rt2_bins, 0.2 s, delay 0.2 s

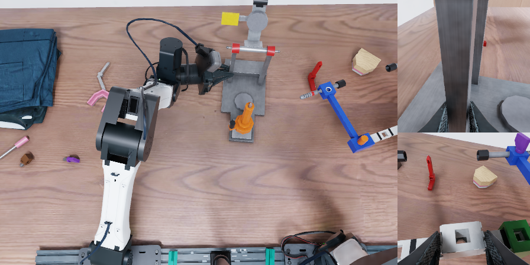R 272 -413 210, 87 13 -48, 20 -97 10, 35. L 494 -33 64, 15 -97 -19, -99 -16 0, 16. Camera 22 55 891, 33 0 -94, -1 -100 0

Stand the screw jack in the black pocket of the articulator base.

0 128 128 128 128 128 128 255 125 135 128 129 128 131 250
